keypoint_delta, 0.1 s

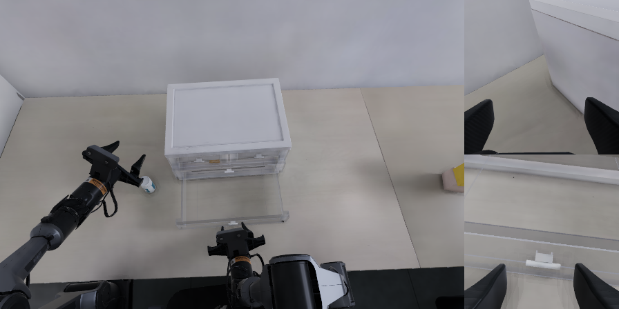R 1 849 172, -12 59 80, 98 -4 18, 55. L -291 677 349, 30 37 88, 88 25 -40, 74. Camera 888, 0 89 45, 100 0 0

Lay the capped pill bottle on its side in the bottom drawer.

R500500500495500499504500501 L467564481533515454544522493
